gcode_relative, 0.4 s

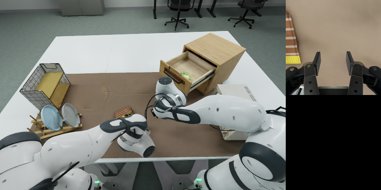R 381 -103 119, 0 0 -100, 35 -94 0, 48. L 369 126 134, 82 40 -41, -39 -15 -91, 12. Camera -123 12 956, 64 0 -77, -2 -100 -2

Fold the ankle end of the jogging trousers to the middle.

T1 G91 G1 X0.0 Y0.0 Z0.0 A0.0 B0.0 C0.0 S48.4
T2 G91 G1 X-19.3 Y-9.4 Z-48.8 A-0.1 B-0.1 C-0.1 S0.4
